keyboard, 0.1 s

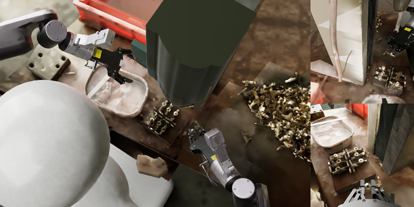R 122 1089 196, -44 48 76, 87 3 49, 13. L -75 1017 378, 80 57 -17, -21 1 -98, 68. Camera 1167, 0 97 25, 100 0 0

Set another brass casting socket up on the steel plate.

R> a9 r3 w12 i1 q4 x13
